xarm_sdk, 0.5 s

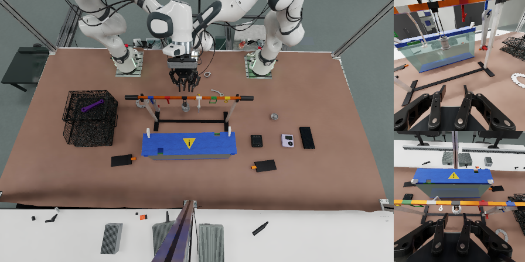R 409 -39 341, 53 0 -85, 1 -100 0, 44. L 294 -31 152, 82 -13 -56, -26 -95 -16, 52. Camera 868 27 1050, -31 0 -95, -1 100 0
right.set_servo_cartesian([409.3, -38.5, 340.7, 179.8, -32.0, 0.9])
right.set_gripper_position(426)
left.set_servo_cartesian([293.9, -31.3, 152.5, -164.6, -54.1, -27.7])
left.set_gripper_position(497)

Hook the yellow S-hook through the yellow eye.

right.set_servo_cartesian([409.4, -38.4, 341.0, 179.8, -31.9, 0.8])
right.set_gripper_position(428)
left.set_servo_cartesian([232.8, 6.7, 123.5, -167.7, -32.8, -36.7])
left.set_gripper_position(550)
